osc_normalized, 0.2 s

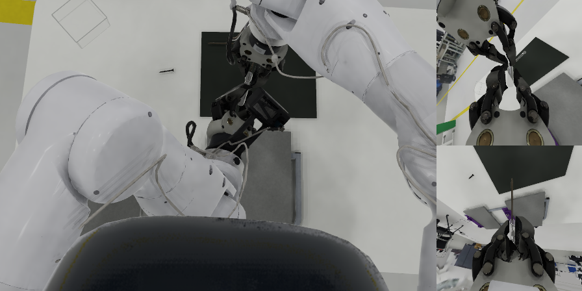R 478 -30 205, -19 15 -97, -23 -97 -10, 11. L 435 -19 213, 90 -16 -40, -37 -75 -55, 11. Camera 183 0 1062, 18 2 -98, 10 -100 0

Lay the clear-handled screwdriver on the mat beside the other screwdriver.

[0.000, -0.003, 0.002, -0.002, -0.004, 0.003, 1.00, 0.001, 0.007, -0.005, 0.004, 0.001, 0.003, 0.91]
